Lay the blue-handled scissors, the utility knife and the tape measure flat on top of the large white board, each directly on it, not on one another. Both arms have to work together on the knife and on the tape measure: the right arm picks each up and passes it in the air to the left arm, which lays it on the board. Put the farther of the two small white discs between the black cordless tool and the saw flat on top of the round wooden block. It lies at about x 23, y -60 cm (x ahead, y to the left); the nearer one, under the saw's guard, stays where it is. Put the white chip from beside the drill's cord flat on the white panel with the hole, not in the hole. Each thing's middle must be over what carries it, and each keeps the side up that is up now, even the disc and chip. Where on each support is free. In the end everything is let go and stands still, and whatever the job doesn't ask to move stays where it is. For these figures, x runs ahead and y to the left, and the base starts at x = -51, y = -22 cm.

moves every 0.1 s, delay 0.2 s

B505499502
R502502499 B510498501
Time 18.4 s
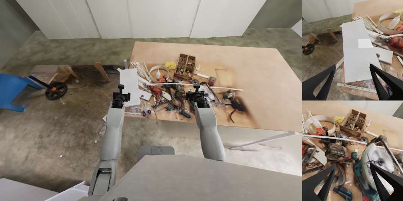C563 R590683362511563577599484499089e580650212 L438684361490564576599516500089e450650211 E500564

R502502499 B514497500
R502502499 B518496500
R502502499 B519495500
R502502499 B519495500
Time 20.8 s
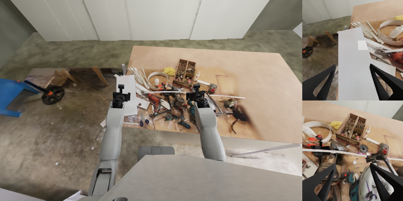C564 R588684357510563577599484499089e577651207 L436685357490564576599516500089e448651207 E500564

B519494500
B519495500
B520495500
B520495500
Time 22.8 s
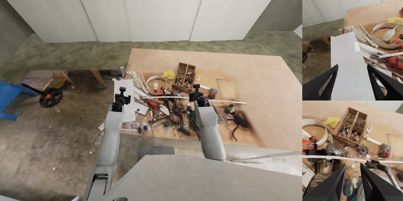C564 R588684357511573568599486499030e577650212 L442686353502563577598514487076e443648202 E500564

R499509499487502503500e624471529 L510518461498513500500
R499516496480503504500e647460542 L522517455499518497500
R504524493473503504500e660448559 L527522442498523497500
R518531490466506503500e655439573 L520532435496522499500
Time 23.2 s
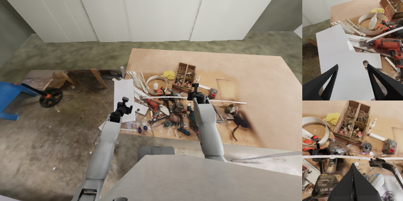C564 R581687359506578562600493499000e581649218 L452693334525563573591511460076e430642187 E500564

R523542485460507503500e643432582 L521530437497522498500
R526553478454508503500e629428589 L521527442497524498500
R532559474450509503500e613424594 L520528444497526498500
R542561473449510502500e598422597 L515528451498523499500
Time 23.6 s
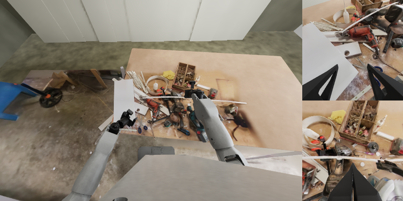C564 R576688362500584554600499500000e600643228 L463704310549564559574505433076e418635177 E500564

R549560473448511501500e584419599 L511526458499519499500
R556555475452512499500e569423593 L509527469499514499500
R560550478455512499500e556427587 L509528476498510499500
R560546481463512497500e545435575 L504531488499509500500
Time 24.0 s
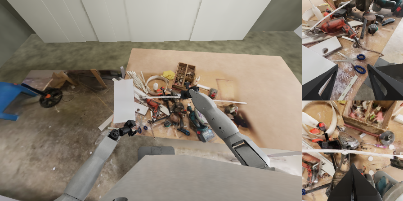C564 R571698360495594535600505501000e612636241 L469713294564564543554502416076e410631177 E500564

R559542486470512496500e536444564 L500531500500510499500
R557534491477511496500e529451553 L497525507500506500500
R552526496484510495500e523458543 L497518508
R545515501490508496500e517468531 L501507505
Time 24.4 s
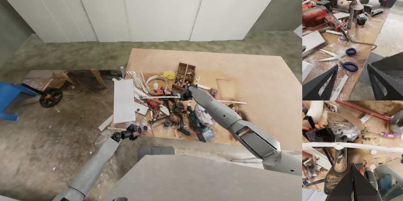C564 R573709356495599511600506498000e620626255 L471726288570564531542499409076e410632181 E500564

R534505505495506497500e511479520 L503503501
R521496509499503498500 L502501500
R505495507
hold
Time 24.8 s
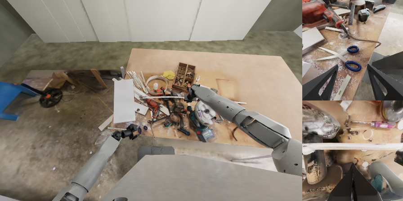C564 R587715354500600499599500490000e625617264 L471729289570564531541499409076e411634184 E500564

R496501498
R497501498
R498501499
hold
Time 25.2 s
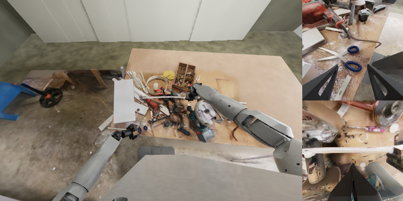C564 R588714356500600500599500489000e626616265 L471729289570564531541500409076e411634184 E500564

Re506490508
Re511478516
R503496504e513471521
R507489513e512468524
R508489513503501499500e511465526
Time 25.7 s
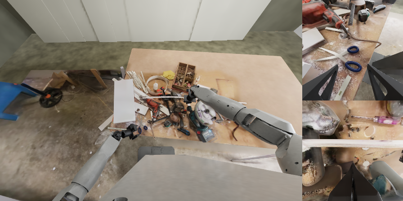C564 R584718351499600497600500491000e627613268 L471729289570564531541500409076e411634184 E500564

R504494508e508471522
R503499501
R503504495
R504506492
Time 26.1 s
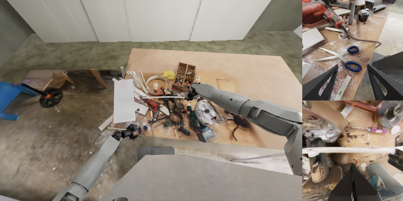C564 R586713357500600501600500491000e630604274 L471729289570564531541500409076e411634184 E500564

R503504495
R503501499
R501498503
hold
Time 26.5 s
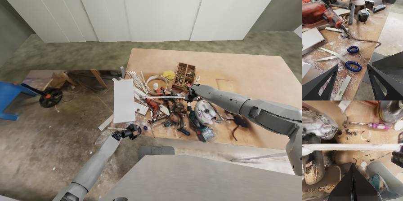C564 R587715354501600499600499490000e630602275 L471729289570564531541500409076e411634184 E500564

R500502498
R500503496
R500503497
R501502498
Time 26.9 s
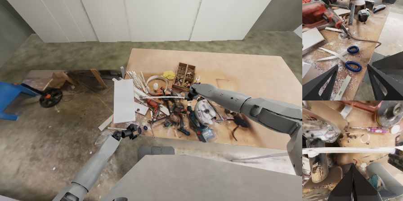C564 R586714356500600501600500490000e630601276 L471729289570564531541500409076e411634184 E500564

hold
hold
R500505498 L501503500
R499510495499500500500 L502506500
R498513494 L503508501501500499500
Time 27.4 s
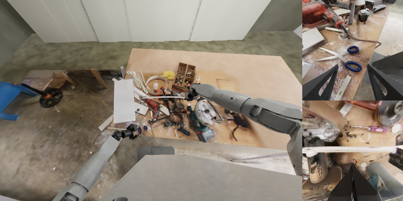C564 R586714356500600500600500490000e630601276 L471729289570564531541500409076e412634184 E500564

R500513495 L505509501
R497511498 L504509501
R497509499 L503507501
R499507500 L502504502
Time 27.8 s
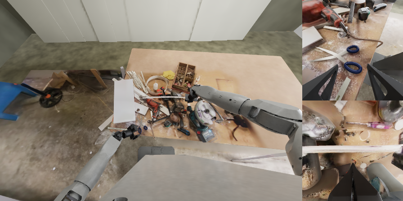C564 R588718354500600499599500489000e630603275 L472733289570564532541500409076e413635185 E500564

R501507500 L501504502
R501508500 L502505502
R500508499 L503506501
R499505499 L502504501
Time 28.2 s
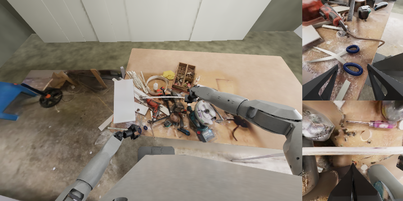C564 R588721354500600499599500489000e628604275 L473735290570563532541500409076e415636186 E500564

R498502500 L501501501
hold
R499500501
hold
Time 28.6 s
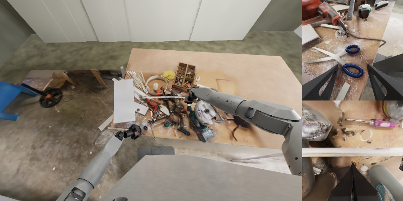C564 R588723353500600499599500490000e627605276 L474736290570563532541500409076e416637187 E500564

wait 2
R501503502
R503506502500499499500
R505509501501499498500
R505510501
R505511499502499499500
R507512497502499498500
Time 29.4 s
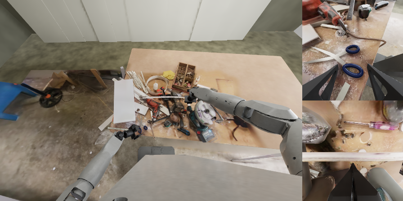C564 R589725354501600500600499491000e626606276 L474736290570563532541500409076e416637187 E500564

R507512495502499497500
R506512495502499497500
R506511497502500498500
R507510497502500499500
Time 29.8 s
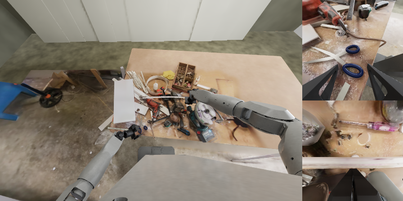C564 R592729354505600504600496492000e625607275 L474736290570563532541500409076e416637187 E500564

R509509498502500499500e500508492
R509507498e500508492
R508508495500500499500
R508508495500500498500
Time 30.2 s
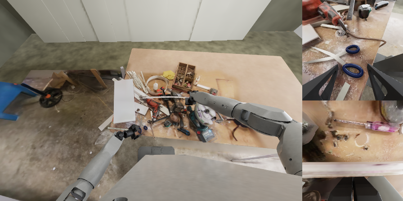C564 R594732354506600508600495492000e625609274 L474736290570563532541500409076e416637187 E500564

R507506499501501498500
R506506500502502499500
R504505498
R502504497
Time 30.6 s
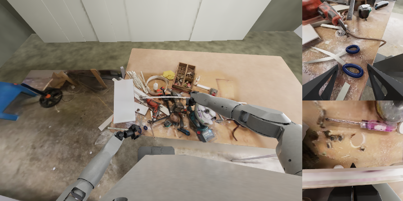C564 R596734354507599509599493491000e625610273 L474736290570563532541500409076e416637187 E500564

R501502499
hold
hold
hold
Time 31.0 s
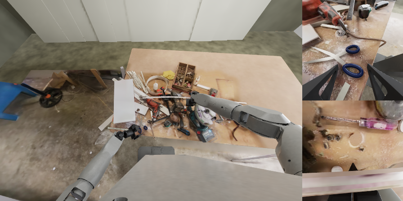C564 R597735353508599509599493491000e625611272 L474736290570563532541500409076e416637187 E500564

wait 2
R498500498498499501500
R496499496496499502500
R493498496494499504500
R490498496494500505500
R489498497493501505500
